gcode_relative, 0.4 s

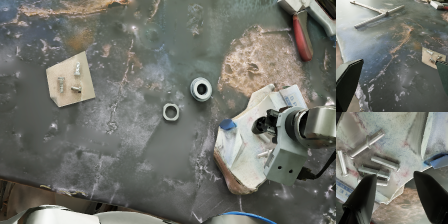R 246 -186 64, 0 -13 -99, 0 99 -13, 42. L 162 341 136, 83 -48 -28, -49 -87 4, 82. Camera 72 245 705, 21 -34 -92, 27 -88 39

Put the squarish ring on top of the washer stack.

T1 G91 G1 X-4.0 Y47.6 Z-0.2 A1.7 B0.2 C0.1 S42.7
T2 G91 G1 X0.0 Y0.0 Z0.0 A0.0 B0.0 C0.0 S81.8
